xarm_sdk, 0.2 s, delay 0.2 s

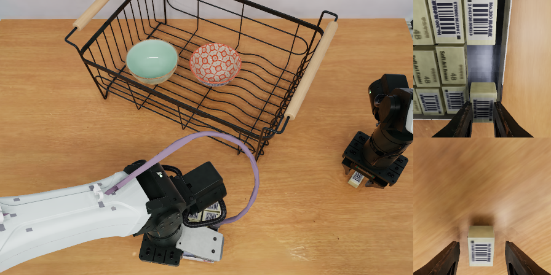R 303 -324 21, -2 0 -100, -62 -78 1, 41. L 163 59 37, 0 1 -100, -99 15 0, 19. Camera 0 -9 721, 49 0 -87, 0 -100 0
right.set_servo_cartesian([303.0, -323.6, 20.8, 179.3, 0.6, -38.5])
right.set_gripper_position(373)
left.set_servo_cartesian([162.6, 58.9, 37.3, 179.8, 0.6, -98.8])
left.set_gripper_position(177)

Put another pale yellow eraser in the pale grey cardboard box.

right.set_servo_cartesian([304.0, -321.4, 22.8, 179.1, 0.6, -37.6])
right.set_gripper_position(368)
left.set_servo_cartesian([165.4, 63.1, 37.0, 179.9, 0.8, -98.9])
left.set_gripper_position(109)
